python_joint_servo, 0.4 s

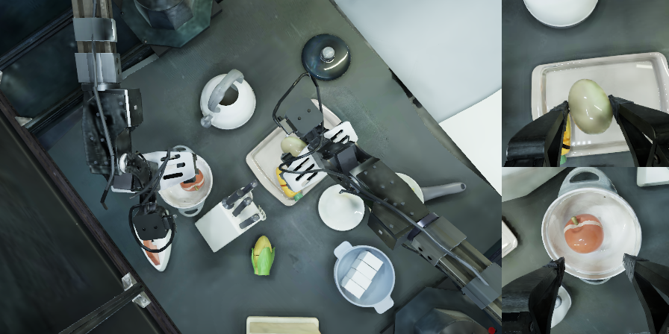R joints -39 14 9 13 67 -13, 218 -127 88, -16 12 -98, 85 -49 -20, 59. L joints -2 13 16 8 30 -10, -1 -22 88, 5 -50 -86, -100 -3 -4, 40. Camera 148 21 766, -8 -10 -99, -78 62 0
right.servo_j([-0.689, 0.248, 0.157, 0.220, 1.165, -0.222])
right.gripper.move(0.059)
left.servo_j([-0.037, 0.232, 0.281, 0.139, 0.522, -0.168])
left.gripper.move(0.040)

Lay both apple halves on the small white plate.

right.servo_j([-0.681, 0.237, 0.156, 0.227, 1.165, -0.232])
left.servo_j([-0.075, 0.546, -0.272, 0.354, 0.769, -0.507])
left.gripper.move(0.022)
